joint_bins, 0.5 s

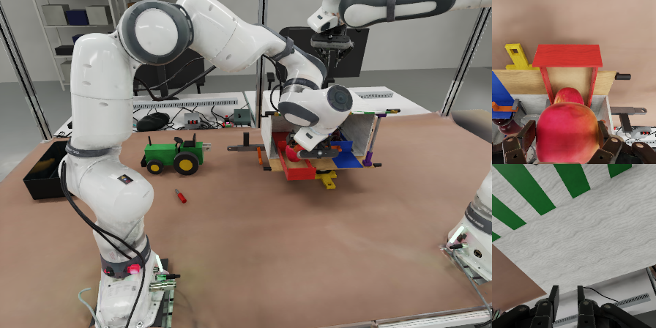R joints 30 1 17 -92 -30 99 -99, 505 -172 482, 43 -25 -87, 48 88 -1, 22. L joints -44 14 -31 -116 65 126 68, 323 -35 241, 68 -3 -74, 3 100 -1, 73. Camera -546 287 723, 84 -11 -53, -13 -99 1

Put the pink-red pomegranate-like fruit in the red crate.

128 128 128 128 128 128 128 67 128 148 137 134 147 136 117 102
